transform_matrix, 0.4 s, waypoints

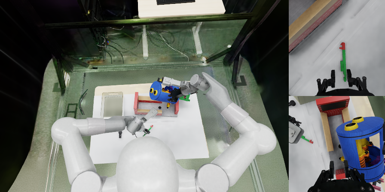R 482 -162 249, 13 48 -87, 97 -26 0, 21. L 343 6 64, 17 -22 -96, -72 -70 3, 26. Camera 30 4 1229, 43 -1 -90, -6 -100 -2
right matrix: 0.228 0.965 0.127 0.482 0.838 -0.261 0.479 -0.162 0.495 -0.003 -0.869 0.249; gripper: 0.021
left matrix: 0.675 -0.717 0.174 0.343 -0.684 -0.696 -0.218 0.006 0.278 0.028 -0.960 0.064; gripper: 0.026

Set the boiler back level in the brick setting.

right matrix: 0.228 0.965 0.129 0.483 0.838 -0.262 0.479 -0.162 0.496 -0.001 -0.868 0.249; gripper: 0.022
left matrix: 0.672 -0.717 0.184 0.329 -0.693 -0.697 -0.184 0.005 0.260 -0.004 -0.965 0.048
